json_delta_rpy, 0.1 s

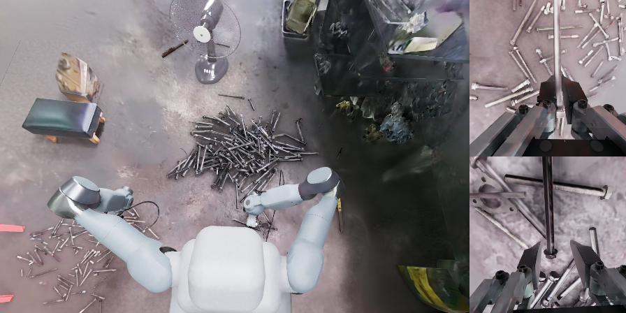R 274 -89 114, 5 1 -100, 15 99 2, 35. L 179 652 210, -25 48 -84, 34 85 39, 8. Camera 56 -19 1564, 36 2 -93, 4 -100 -1

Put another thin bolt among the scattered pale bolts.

{"right": {"position": {"x": -3.5, "y": -0.7, "z": 0.1}, "rotation": {"roll": 0.0, "pitch": 0.3, "yaw": -0.3}, "grip": 0.36}, "left": {"grip": 0.00}}
